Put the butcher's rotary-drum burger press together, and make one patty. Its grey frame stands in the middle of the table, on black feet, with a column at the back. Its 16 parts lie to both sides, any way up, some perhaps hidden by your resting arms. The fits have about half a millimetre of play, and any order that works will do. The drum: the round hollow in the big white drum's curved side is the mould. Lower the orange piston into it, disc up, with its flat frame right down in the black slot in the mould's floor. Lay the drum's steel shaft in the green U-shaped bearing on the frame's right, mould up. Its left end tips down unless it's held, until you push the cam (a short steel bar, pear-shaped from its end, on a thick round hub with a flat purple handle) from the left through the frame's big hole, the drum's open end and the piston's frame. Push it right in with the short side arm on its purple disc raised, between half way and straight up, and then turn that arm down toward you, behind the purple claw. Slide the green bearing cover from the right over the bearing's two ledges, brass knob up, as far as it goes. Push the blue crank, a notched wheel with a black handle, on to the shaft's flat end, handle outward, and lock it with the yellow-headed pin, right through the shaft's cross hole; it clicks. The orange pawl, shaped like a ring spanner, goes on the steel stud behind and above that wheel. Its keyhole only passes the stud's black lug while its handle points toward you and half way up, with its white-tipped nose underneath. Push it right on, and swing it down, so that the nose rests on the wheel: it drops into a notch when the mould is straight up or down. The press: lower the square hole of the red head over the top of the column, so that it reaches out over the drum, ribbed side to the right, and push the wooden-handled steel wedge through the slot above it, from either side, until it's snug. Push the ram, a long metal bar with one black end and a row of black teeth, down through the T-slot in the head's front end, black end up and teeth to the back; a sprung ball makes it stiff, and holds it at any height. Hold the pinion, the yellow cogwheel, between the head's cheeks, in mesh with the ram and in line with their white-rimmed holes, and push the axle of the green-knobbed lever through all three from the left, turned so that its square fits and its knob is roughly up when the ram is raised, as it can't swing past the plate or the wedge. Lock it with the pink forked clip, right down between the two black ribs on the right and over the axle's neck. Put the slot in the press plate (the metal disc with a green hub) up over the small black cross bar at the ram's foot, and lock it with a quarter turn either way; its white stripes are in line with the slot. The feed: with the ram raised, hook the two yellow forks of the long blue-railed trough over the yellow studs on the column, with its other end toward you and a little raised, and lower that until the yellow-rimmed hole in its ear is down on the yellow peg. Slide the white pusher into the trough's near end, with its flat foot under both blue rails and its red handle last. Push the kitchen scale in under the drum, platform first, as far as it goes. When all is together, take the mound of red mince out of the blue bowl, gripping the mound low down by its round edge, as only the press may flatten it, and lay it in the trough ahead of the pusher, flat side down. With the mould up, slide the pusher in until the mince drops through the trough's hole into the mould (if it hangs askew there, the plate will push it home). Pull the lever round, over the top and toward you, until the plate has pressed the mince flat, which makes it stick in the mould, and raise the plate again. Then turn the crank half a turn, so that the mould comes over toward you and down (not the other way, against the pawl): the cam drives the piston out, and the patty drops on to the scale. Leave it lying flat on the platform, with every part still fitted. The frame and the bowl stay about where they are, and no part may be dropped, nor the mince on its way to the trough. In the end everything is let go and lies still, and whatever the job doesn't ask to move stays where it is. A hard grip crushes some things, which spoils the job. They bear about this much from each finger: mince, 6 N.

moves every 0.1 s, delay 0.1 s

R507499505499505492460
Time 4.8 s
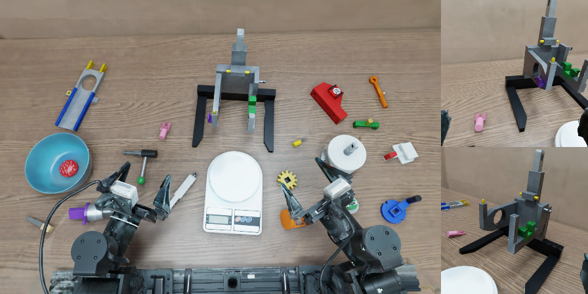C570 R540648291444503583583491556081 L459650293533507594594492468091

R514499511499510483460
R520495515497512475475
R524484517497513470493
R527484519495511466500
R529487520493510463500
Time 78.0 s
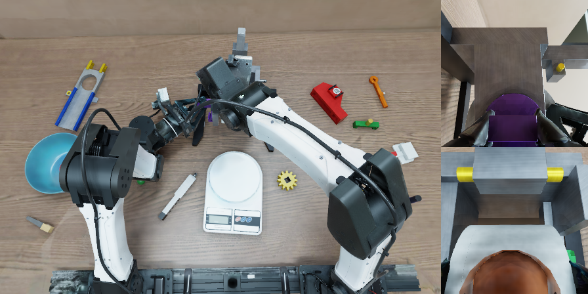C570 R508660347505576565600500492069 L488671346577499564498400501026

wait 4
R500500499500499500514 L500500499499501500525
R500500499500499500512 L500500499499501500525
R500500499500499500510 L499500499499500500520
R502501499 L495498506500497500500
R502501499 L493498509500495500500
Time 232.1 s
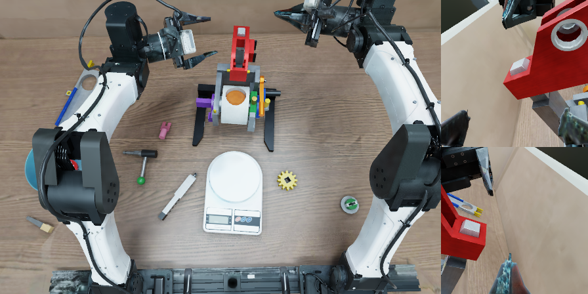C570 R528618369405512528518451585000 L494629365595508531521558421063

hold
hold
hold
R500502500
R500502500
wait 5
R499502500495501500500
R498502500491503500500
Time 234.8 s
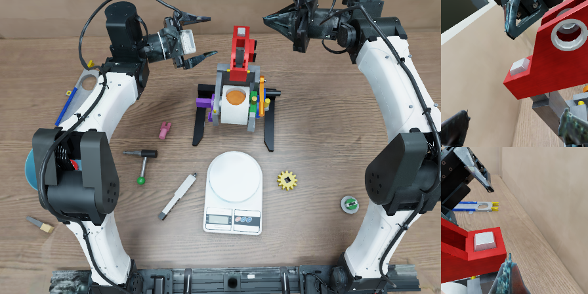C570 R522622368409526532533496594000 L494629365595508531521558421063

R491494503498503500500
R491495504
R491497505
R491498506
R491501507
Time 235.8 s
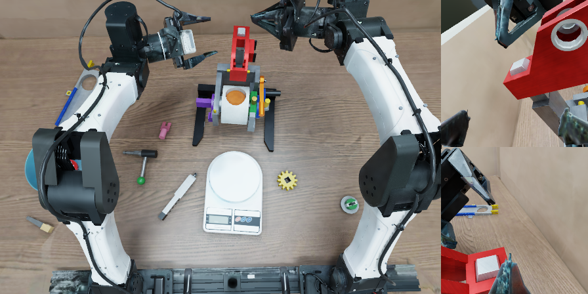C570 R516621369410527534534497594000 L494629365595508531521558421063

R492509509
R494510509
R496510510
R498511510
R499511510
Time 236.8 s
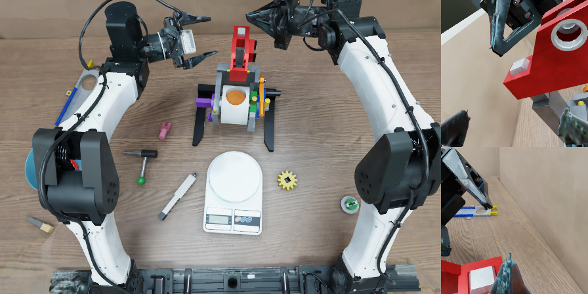C570 R514623371410527534534497594000 L494629365595508531521558421063

hold
hold
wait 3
R500502499500499501500
R499503499
R499506498
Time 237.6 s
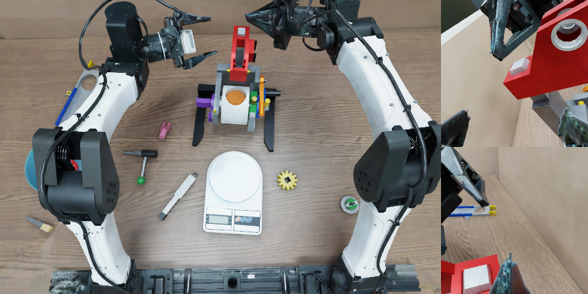C570 R513622371410526534535496594000 L494629365595508531521558421063

R499509496499499501500
R499512496
R499516494496499501500
R499515494496499500500
R499514494496498500500
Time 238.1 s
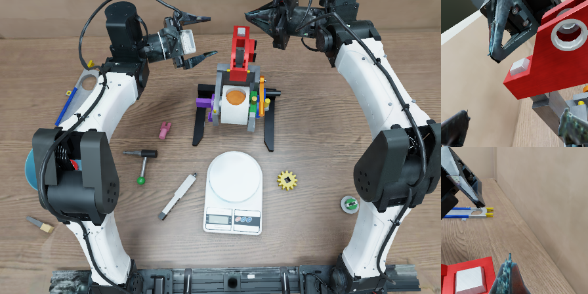C570 R513623372410524535535494594000 L494629365595508531521558421063

R499513494497498500500
R499514494497498500500
R499516494497498500500
R499517494496498500500
R499517494496498500500
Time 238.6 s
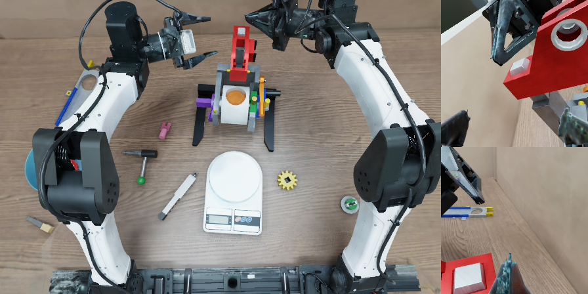C570 R513624372410524535535494594000 L494629365595508531521558421063

R499517494497498500500
R499518494497499500500
R499519493496498500500
R499518493496498500500
R499516494497498500500
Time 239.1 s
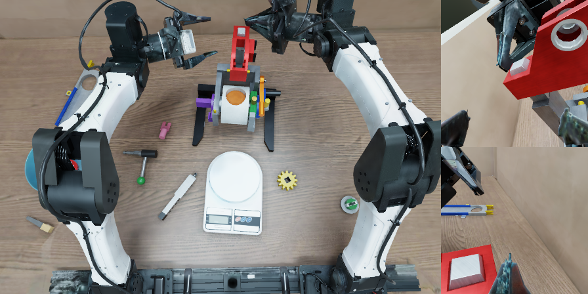C570 R513627372410524535535494594000 L494629365595508531521558421063

R499517494496498500500
R499518494496498500500
R499518494496498500500
R499519494496498500500
R499518493496498500500
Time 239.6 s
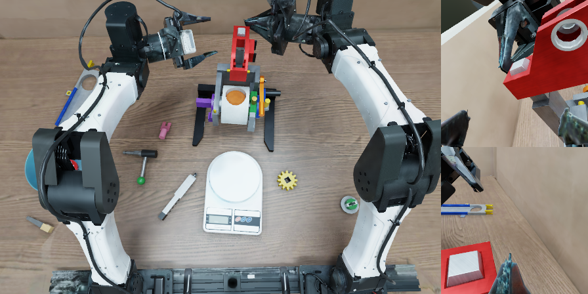C570 R513628372410524535535493593000 L494629365595508531521558421063

R499517493496498500500
R499516493496498500500
R499516493496498500500
R499515493496498500500
R499512493496498500500
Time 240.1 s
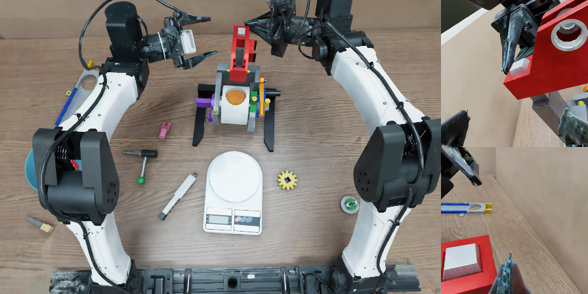C570 R514630372410525536536494593000 L494629365595508531521558421063

R497506493497498501500
R497503494498497501500
R496500494499497501500
R496497495500497501500
R496497495
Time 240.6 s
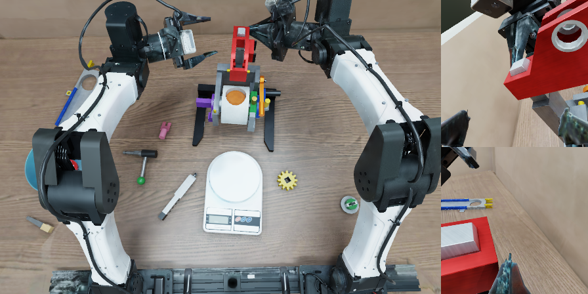C570 R514633372410526536536496593000 L494629365595508531521558421063

R496497495
R496497495
R496497495
R496497495
R496497495
R497497496
R497497496
R503496501501498501500 L499490499503497501500
R510494507503499501500 L497480498505495501500
R516494509504499500500 L497465494507491501500
R520493511505501499500 L497451488509488502500
R523491511508501499500 L501438480510484501500
R526489512510502498500 L505434475510481501500
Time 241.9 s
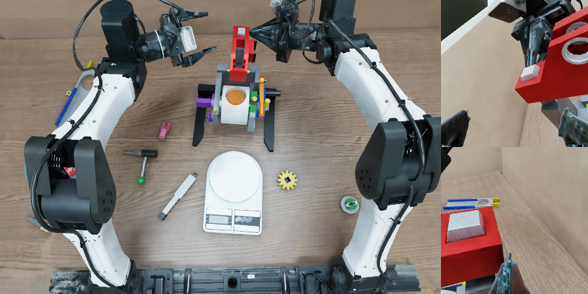C570 R516633370408524529530500595000 L493620363591508541527563427063

R530489508512501497500 L511448474503477499500
R534488505513501496500 L514462477497473496500
R536489497510500496540 L520487476487471492500
R533488489508499497540 L524504476479469489500
R526485488507500497540 L523515474475469487500
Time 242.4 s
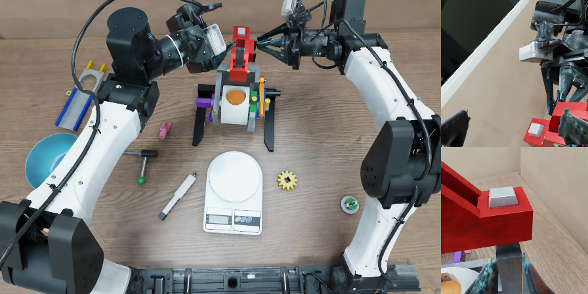C570 R522636363404523518520506598039 L506608348579509561545559433063

R521483489507502496522 L518516474475468486500
R518482496509504495512 L505510477478468484500
R518482504511506495500 L496503480481468483500
R518485509511507494500 L487498482484468481500
R519489511509508494500 L484495481486469481500
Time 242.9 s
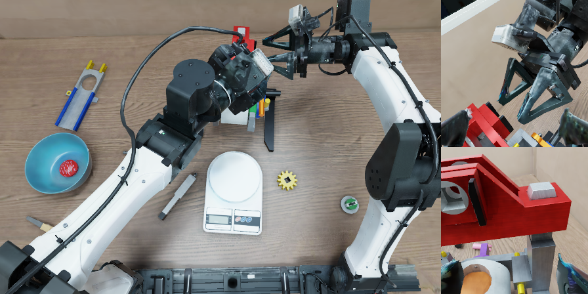C570 R523634357403520512514508599060 L516616335557521579574530439063

R519489511509509494500 L481494482488471481500
R519489512509509494500 L480494484490473481500
R516491511507508494500 L479495487492474482500
R509496509505506494500 L479498489494476483500
R504501507503505495500 L477501493495476484500
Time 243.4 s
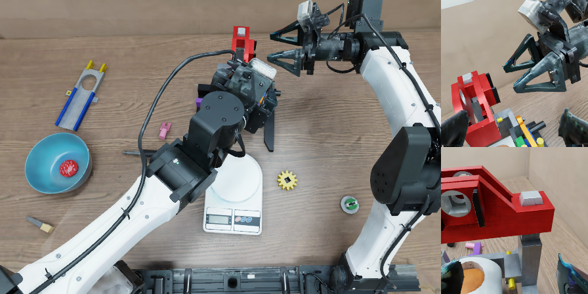C570 R527631359404522518519501598060 L514616328538523590591509460063

R502502506502503496500 L475503496496475485500
R501499504 L478509500497476488500
R500498502 L481517504497478491500
R499497501 L484527511497481495500
R499496501 L486536517497483498500
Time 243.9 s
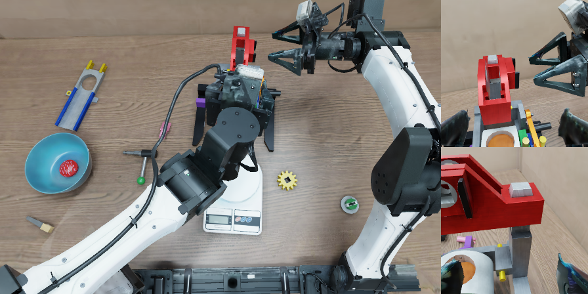C570 R527632360406525521522500598060 L509619328520522595598498480063

R499497500 L489534516497487500500
R499498500 L490528514498490500500
L491515508499493499500
L492509505500495499500
L491505503500496499500
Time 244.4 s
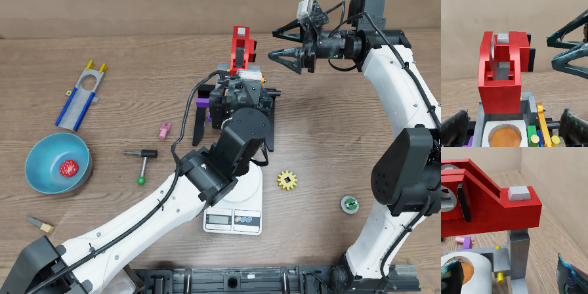C570 R527631360406525521522499598060 L509628332512525596599498488063

L492506503500496499500
L492506503499496499500
L492505503499496499500
L493505502500497500500
L496505501
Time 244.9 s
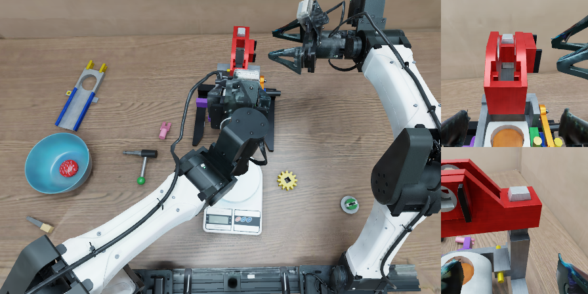C570 R527631360406525521522499598060 L508629332510525596600498491063

L498503501
hold
hold
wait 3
L502501507
L503503515500501500500
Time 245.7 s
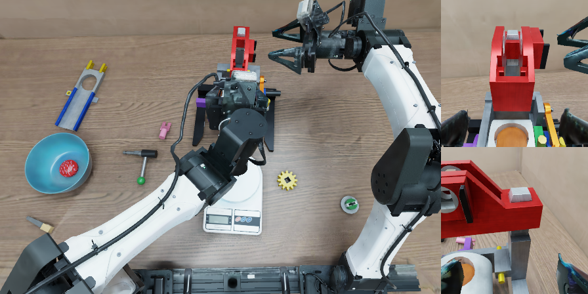C570 R527631360405525521521499598060 L507630333509524597600498492063

L504504520
L506498520
L509489514502503499500
L509487513502504499500
L509488513502504499500
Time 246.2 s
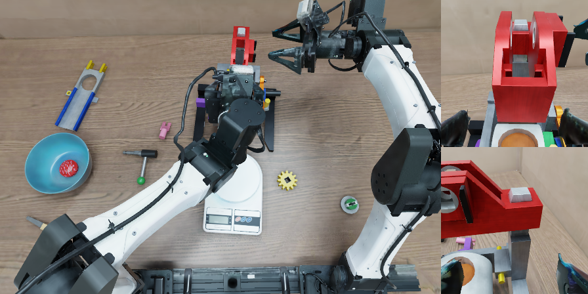C570 R527631360405525521521499598060 L506634340506527596600499494063

L508490513502503499500
L509490511502503499500
L509489510502503499500
L508488510503503499500
L507488511503503498500
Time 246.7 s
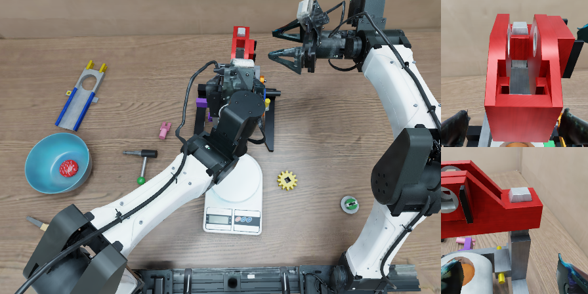C570 R527631360405525521521499598060 L506635343506527596600498494063

L507490509502503499500
L507489507502503499500
L508488504502503499500
L508487504502503499500
L508487503502503499500
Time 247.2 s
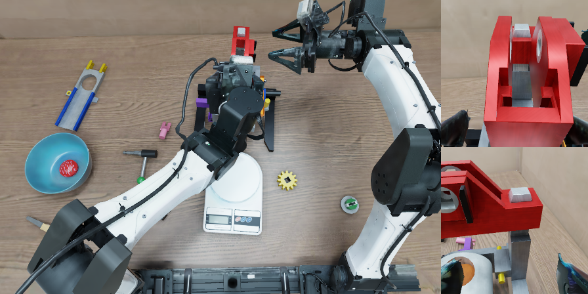C570 R527631360405525521521499598060 L507635345506526596600498494063

L508488503502503499500
L505492502
L504496501
L502498500
hold
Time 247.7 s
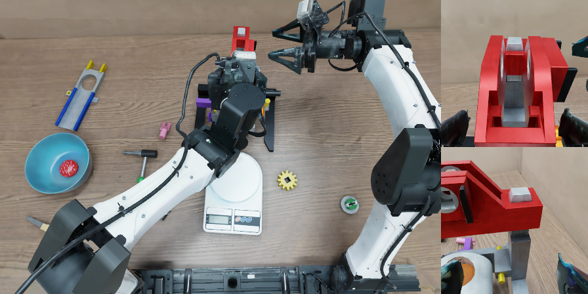C570 R527631360405525521521499598060 L508632346508525597600497492063

hold
hold
L500500500500499500460
L500500500500499500460
L500501500500500500460
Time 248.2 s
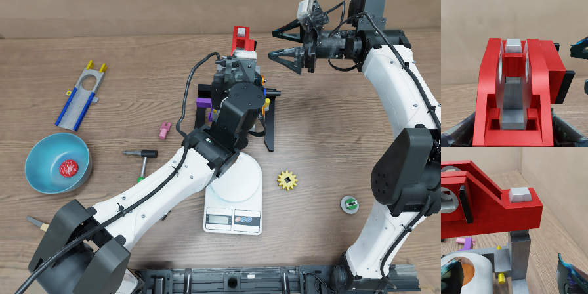C570 R527631360405525521521499598060 L508632346509524597600497492036

L500501500500500500465
L501501500500500500464
L500501500500500500464
L501499500498500499490
L502497500497501498490
L501497500496501498490
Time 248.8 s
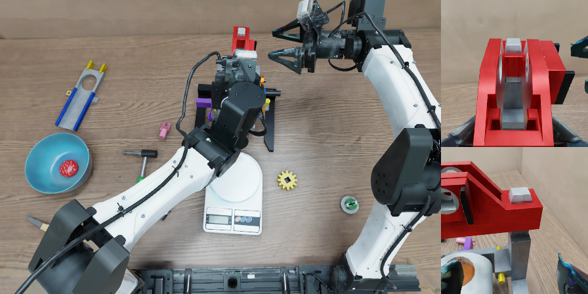C570 R527631360405525521521499598060 L508632346508526596600498492036

L501497500496500499490
L500500500497500500490
L499503500498500501490
L500504499501501499490
L502506498502501499490
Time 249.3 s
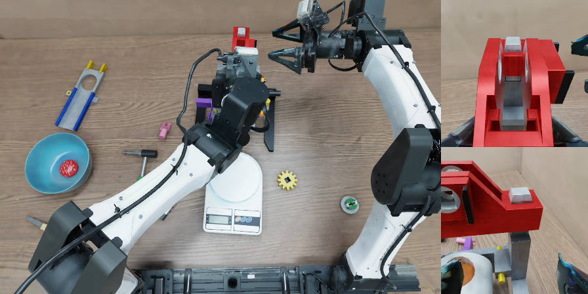C570 R527631360405525521521499598060 L508632346508529595600498492036

L503507498503501498490
L503507499503501497490
L501506500501501498490
L500506501498501499490
L499507500496501500490
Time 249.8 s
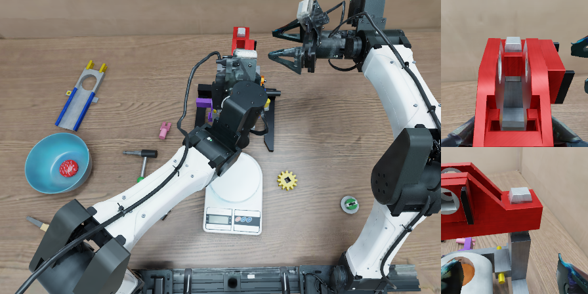C570 R527631360405525521521499598060 L508632346508527596600497492036

L499508500495501502490
L500510499497501501490
L503505498501501500490
L503506498503501498490
L503508498504501497490
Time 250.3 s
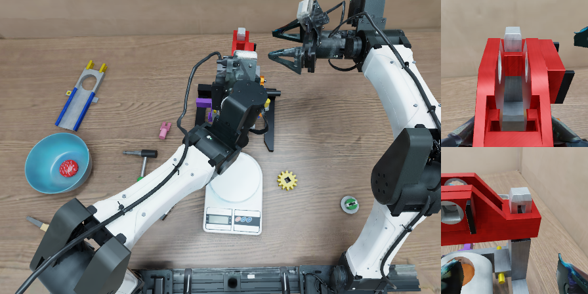C570 R527631360405525521521499598060 L508635346508528596600498492036

L502507499503501498490
L503506499501501498490
L501506499498501500490
L499506500497500501490
L499506500
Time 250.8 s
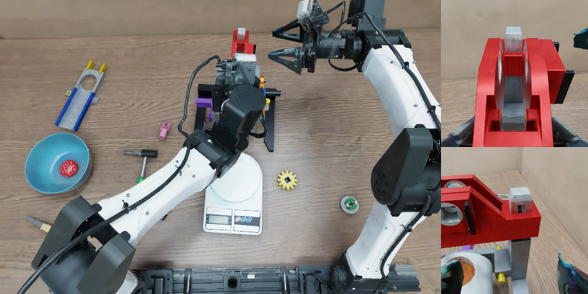C570 R527631360405525521521499598060 L508636346508527596600498492036

L499507500
L501503499501501499490
L503503498502501499490
L502504498
L502503498
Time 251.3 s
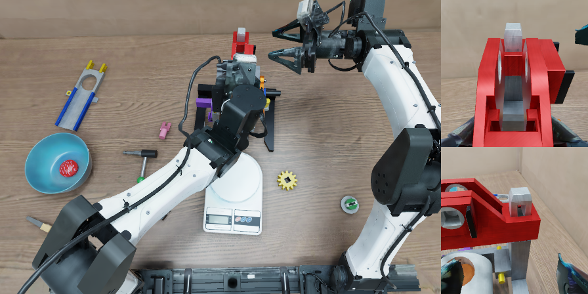C570 R527631360405525521521499598060 L508636346508527596600498492036

L502503498
L502503498
L502503498
L502503498
L502503499
L502503499
L502503499
L502503498
L502503498
L502503498
L502503499
L501502499
L500500500500500500490
L501500500500500500525
L501500500500500500525
L501500500500500499521
hold
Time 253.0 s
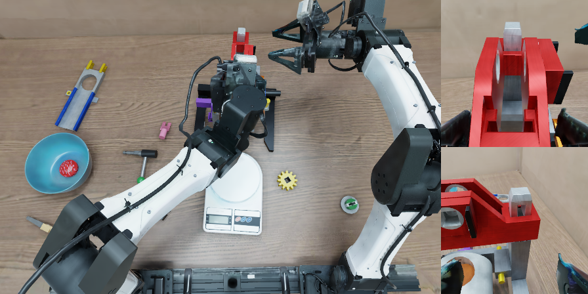C570 R527631360405525521521499598060 L508636346508527596600498492059

L501498499
L501498499
L500495489
L499493479501499499500
L495491471
L492488464
L485487467500497498500
L480489471500495497500
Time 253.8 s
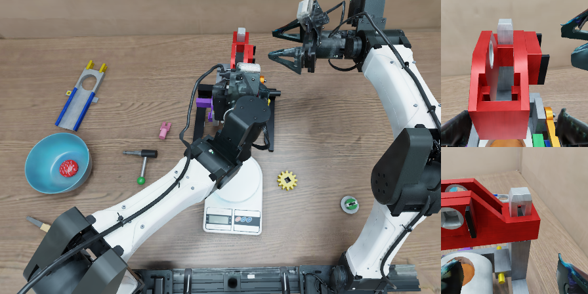C570 R527631360405525521521499598060 L508633337509528596600498491059

L467495477498492497500
L457499480497489498500
L462500486498490498500
L458500488498489497500
L452505488496488499500
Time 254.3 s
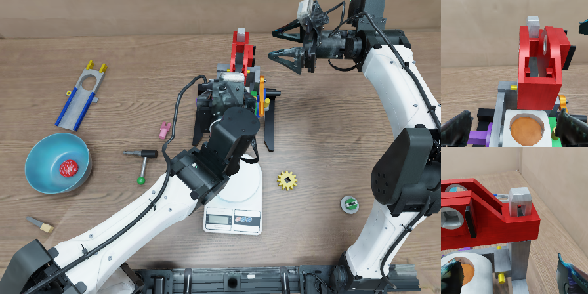C570 R527631360405525521521499598060 L500632332503531595600497498059

L445506487496486499500
L459502490498489498500
L460504489498489498486
L456508487497489499486
L448510485496487499493
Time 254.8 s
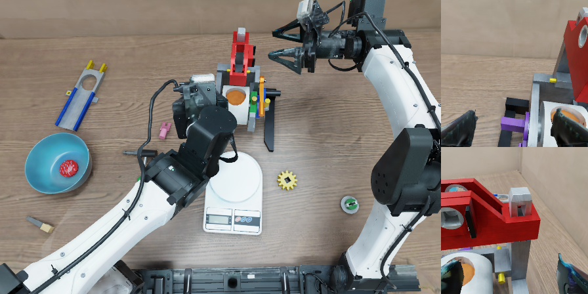C570 R527631360405525521521499598060 L485635329491537592599498510046

L458506486498489499500
L460507485498489499500
L456511484496488499500
L449513482495486499500
L460509485498489498500
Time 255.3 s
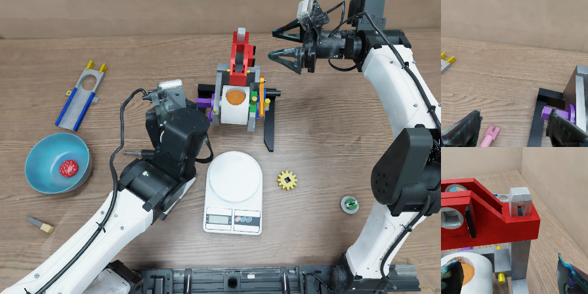C570 R527631360405525521521499598060 L467637325478543588597499525046

L462510483498489498500
L460513480496489499500
L454515478495487499500
L464512482497490498500
L466514480497490497500
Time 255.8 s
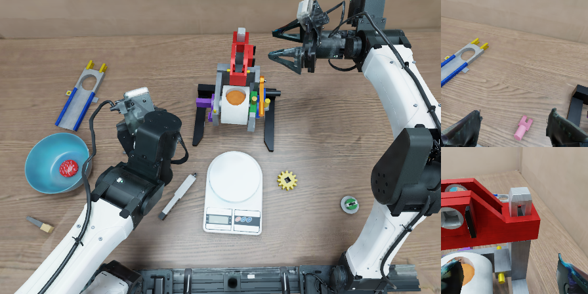C570 R527631360405525521521499598060 L453640320467547582592499538046

L464517477496490497500
L459519474495488497500
L468515479497490497500
L470516478496490497500
L468519474495489497500
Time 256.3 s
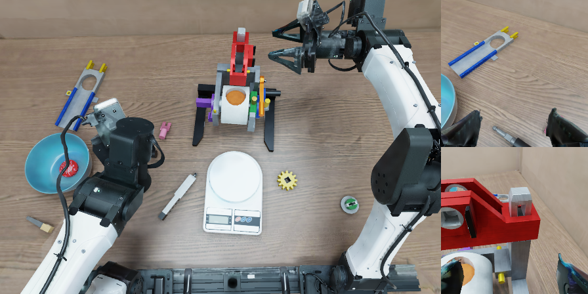C570 R527631360405525521521499598060 L439644313457553573586500550046

L463522471495488497500
L471518476497490497500
L473519475496490497500
L472522471495489496500
L467525467494488495500
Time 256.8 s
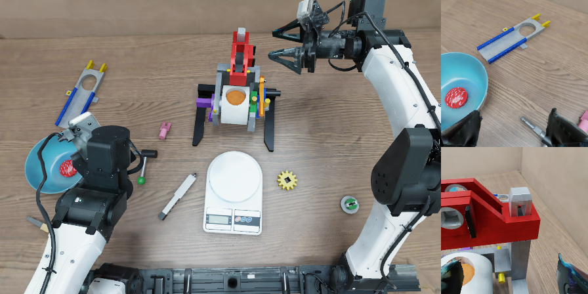C570 R527631360405525521521499598060 L428648306450558564579500561046

L475521473496490496500
L478522473496491496500
L477526470495490495500
L473529465494488495500
L481525472495491496500
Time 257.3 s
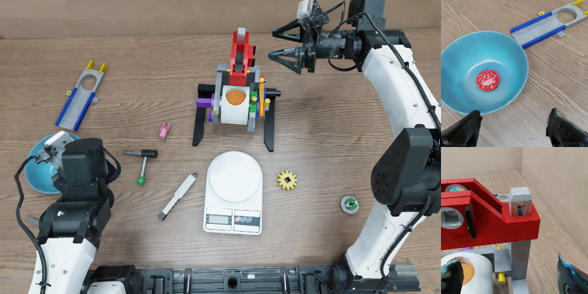C570 R527631360405525521521499598060 L416655296444564553568500573046

L483526472495491495500
L482529469494491494500
L479533464494489494500
L485528471495493495500
L487529472495494495500
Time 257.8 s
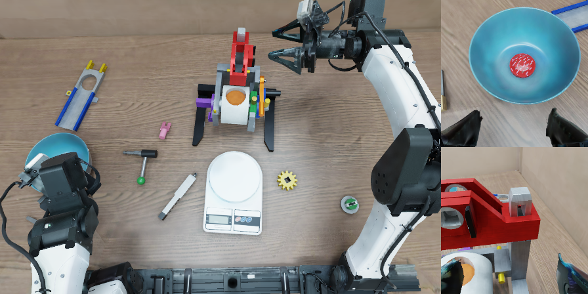C570 R527631360405525521521499598060 L408663286442571540556499583046

L486530471495493495500
L484534468495492495500
L489528475496495496500
L490529475497496496500
L488531475498495497500
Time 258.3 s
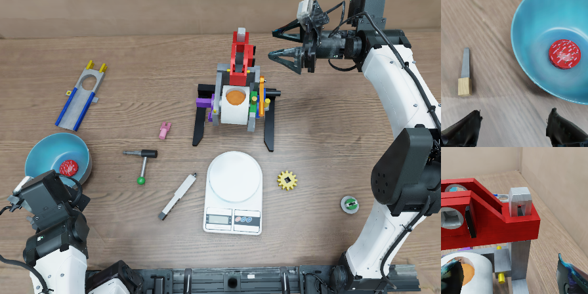C570 R527631360405525521521499598060 L399672275442575530545499589046

L488534472497495496500
L496527480497498497500
L498525482497499497500
L497523484498499498500
L497524482497498498500
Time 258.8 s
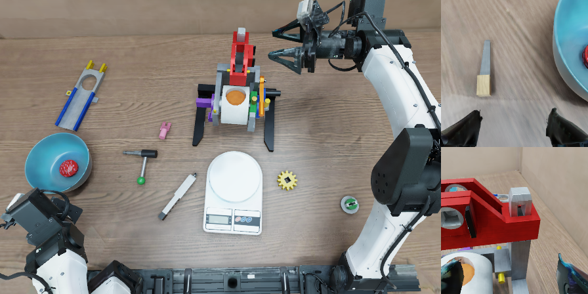C570 R527631360405525521521499598060 L394679269441576527538497592046

L500523484497499498500
L502520486497500498500
L502518487498500498500
L501516488498499499500
L502516488
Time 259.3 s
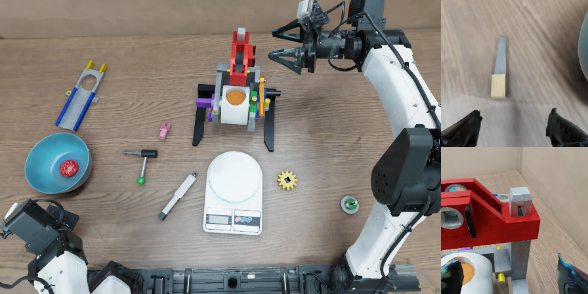C570 R527631360405525521521499598060 L392682266440576525536497593046

L502516488498499499500
L502516488499498499500
L503514489
L505513491
L506511493
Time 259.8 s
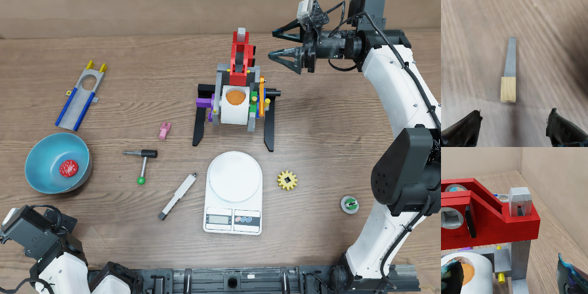C570 R527631360405525521521499598060 L390684264439575525534497594046

L506511493
L506511493
L506511493
L505508495
L502503498
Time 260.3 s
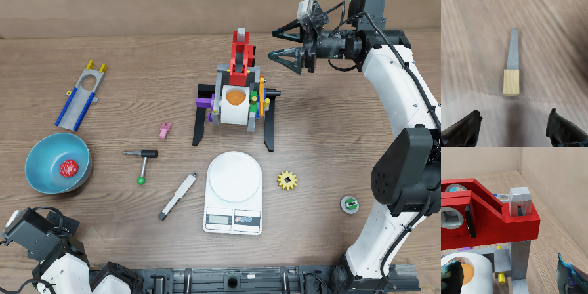C570 R527631360405525521521499598060 L392687263440577523534498594046

hold
hold
hold
L497506500499501500500
L494513501
L493520502498501498500
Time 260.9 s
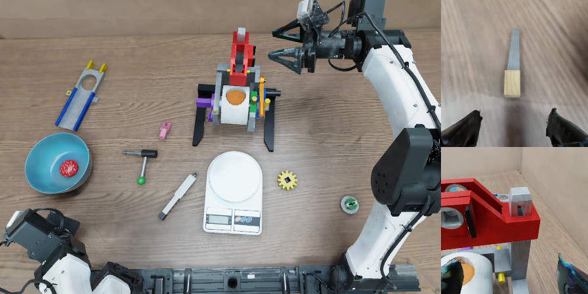C570 R527631360405525521521499598060 L390687263438575524534498594046

L494523501497501497500
L496516501498501497500
L497514501498501498500
L495511502
L496512501
